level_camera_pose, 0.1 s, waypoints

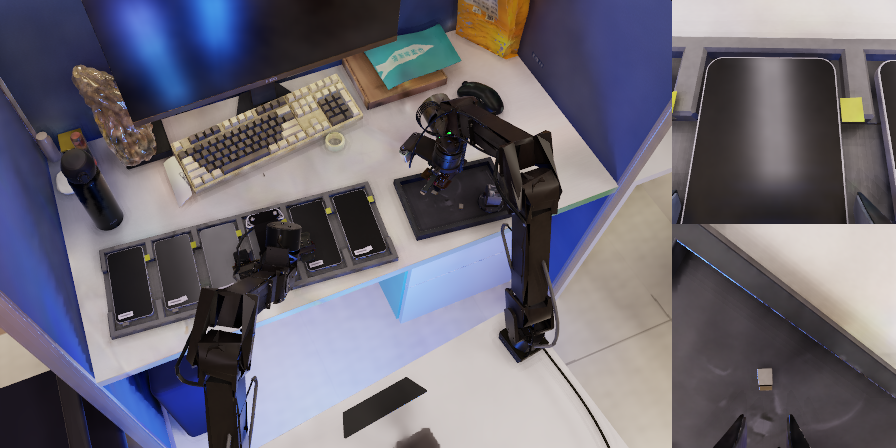R 222 1166 801, 0 100 2, 61 -1 80, 21. L -147 1191 657, -22 69 69, 95 0 31, 86. Camera 1209, -1 86 52, 100 1 0
R555791450500600502561499580021 L463798414478569569595500531086

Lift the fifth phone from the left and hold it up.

R555791450499600502561499579021 L466790415478568570595500531086
